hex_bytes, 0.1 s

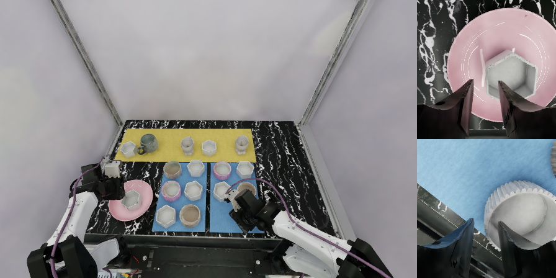R 128 847 256, -28 91 31, 72 -1 69, 30. L -412 798 373, 2 83 56, 100 -1 -3, 30. Camera 885, -2 76 65, 100 2 0

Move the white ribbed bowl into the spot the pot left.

800800800800800800A20800800800800800800A32
